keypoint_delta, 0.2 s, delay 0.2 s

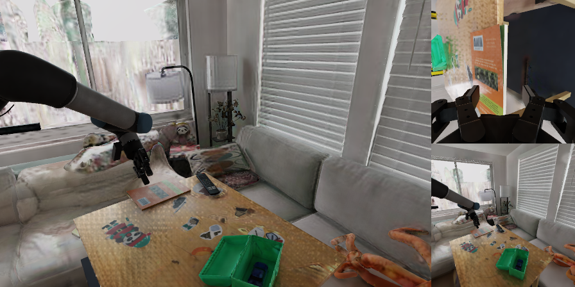R -268 457 876, 50 61 -62, -39 79 47, 60. Camera 488, -1 35 94, 100 2 0

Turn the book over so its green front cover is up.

R499581507502375492554386429
